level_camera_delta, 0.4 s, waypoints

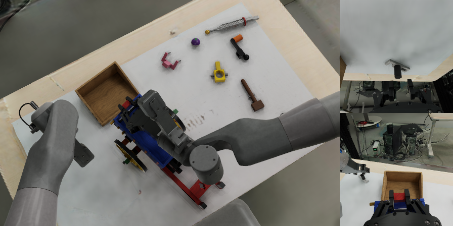R -102 871 304, -70 33 63, 67 0 74, 20. L -338 984 315, -37 86 34, -69 -1 -72, 26. Camera 1038, 0 95 31, 100 0 0

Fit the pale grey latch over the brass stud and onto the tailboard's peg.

R500500500500500500487 L496532507499499500494
